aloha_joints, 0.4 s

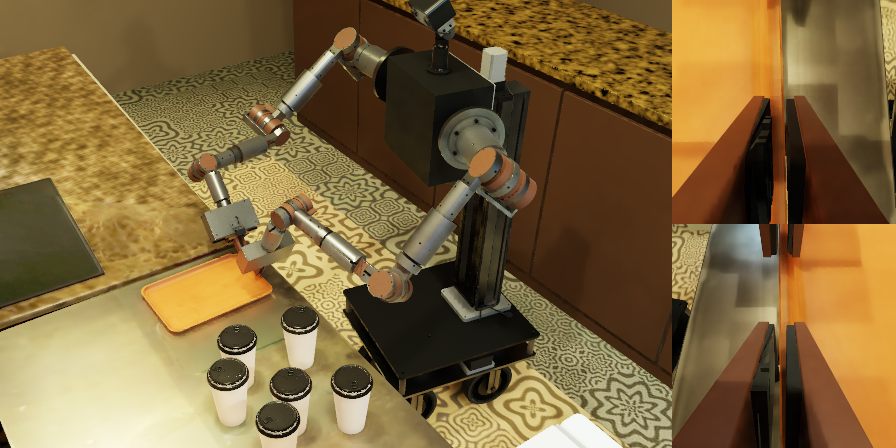R joints -40 86 72 -44 62 83 -81, 663 -1 38, -13 70 -70, 98 19 1, 4. L joints -132 -78 143 -88 -48 74 13, 646 77 34, 10 -49 -87, -98 -20 0, 5. Torso joints 465. Base. Camera 1090 1717 1338, -32 -76 -56, -92 38 0
[-2.301, -1.368, 2.502, -1.532, -0.830, 1.285, 0.226, 0.08, -0.694, 1.506, 1.257, -0.772, 1.087, 1.452, -1.422, 0.05, 0.465, 0.000, 0.000, 0.000]

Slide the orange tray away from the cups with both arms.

[-2.307, -1.378, 2.507, -1.516, -0.829, 1.283, 0.225, 0.02, -0.687, 1.503, 1.260, -0.755, 1.091, 1.458, -1.441, 0.04, 0.465, 0.000, 0.000, 0.000]
